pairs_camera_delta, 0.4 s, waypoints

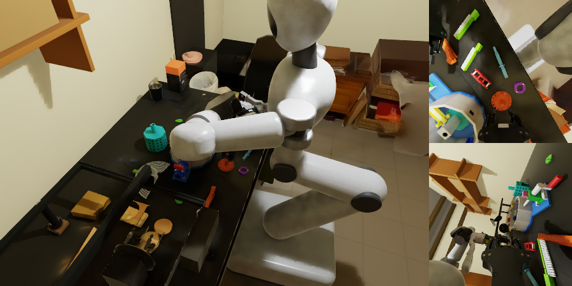R 90 -119 1347, -87 28 -40, -14 65 75, 32. L 54 56 1233, 1 72 70, 59 56 -58, 36. Camera 976, 0 -72 -69

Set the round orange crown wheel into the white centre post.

R: position x=+0 y=+0 z=+0 grip=-1 | L: position x=+0 y=+8 z=+8 rotation rx=-0.2 ry=-0.6 rz=+0.8 grip=-11
